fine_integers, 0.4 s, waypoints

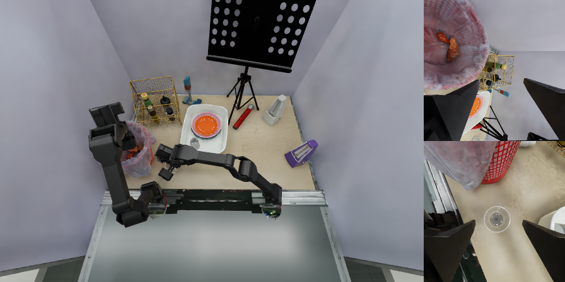R 155 228 113, 21 43 -88, 90 -44 0, 85. L 245 380 364, 76 23 -61, 59 18 79, 81. Camera -166 13 950, 48 0 -88, 0 -100 0
15550,22847,11327,-23894,-14833,-6076,8481,24471,37978,36381,14486,19508,9598,8127

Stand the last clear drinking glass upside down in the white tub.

15906,23943,6262,-23872,-14894,-5997,8377,24509,37985,36381,14418,19517,9550,8166
